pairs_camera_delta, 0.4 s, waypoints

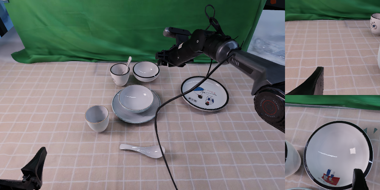R 87 -123 679, -37 10 92, 93 3 37, 40. L -265 122 374, 5 -54 84, 100 5 -3, 99. Camera 518, 3 -68 -73

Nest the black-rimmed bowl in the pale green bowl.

R: position x=-13 y=+4 z=+59 rotation rx=+0.9 ry=-1.0 rz=-0.3 grip=-1
